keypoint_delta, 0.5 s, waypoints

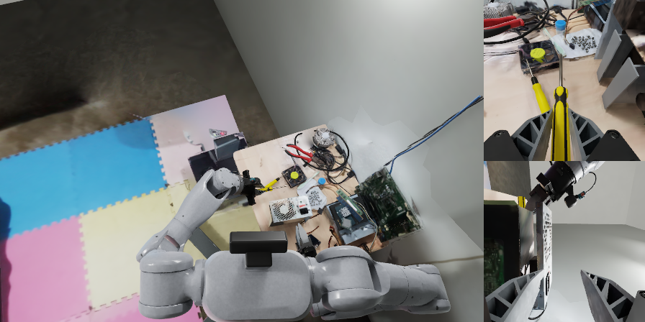R 220 1091 210, -25 0 97, 0 -100 0, 39. L 104 1200 386, 70 70 13, 19 0 -98, 17. Camera 1268, 1 92 40, 100 -2 0

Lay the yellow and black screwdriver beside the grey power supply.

R500500500500505500500496500 L511528493496503495507503463
